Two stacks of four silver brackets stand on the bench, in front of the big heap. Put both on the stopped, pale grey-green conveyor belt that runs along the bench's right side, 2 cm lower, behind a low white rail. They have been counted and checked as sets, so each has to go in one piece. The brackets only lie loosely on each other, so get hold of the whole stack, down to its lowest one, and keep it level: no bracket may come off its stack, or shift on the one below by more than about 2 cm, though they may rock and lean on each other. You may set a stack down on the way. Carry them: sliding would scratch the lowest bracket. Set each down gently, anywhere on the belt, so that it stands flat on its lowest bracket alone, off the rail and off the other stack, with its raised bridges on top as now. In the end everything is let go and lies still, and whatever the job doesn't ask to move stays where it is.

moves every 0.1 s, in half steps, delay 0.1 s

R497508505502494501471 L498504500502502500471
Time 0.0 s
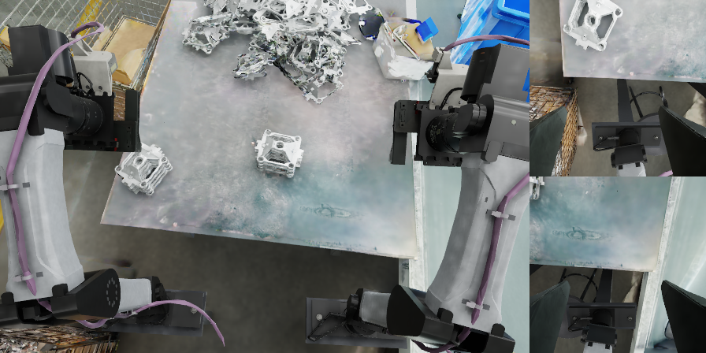C566 R569640325503588548600499496087 L431641330503590545600500495087

R492514508503488503471 L496508499502502500471
R481528517510474506483 L491520498506508499483
R473534523515464511500 L486524495510512498500
R464540523517454512500 L483534488514516497500
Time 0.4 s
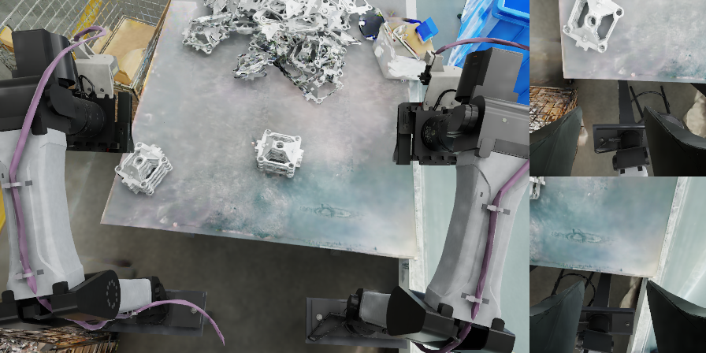C566 R568645328498587549600500503059 L430645330503590544600500494058

R460538522520450514500 L481542488518522496500
R458536522522448515500 L480548486519526493500
R457536525522446515500 L481552488519530493500
R457536525522444515500 L483552490521532493500
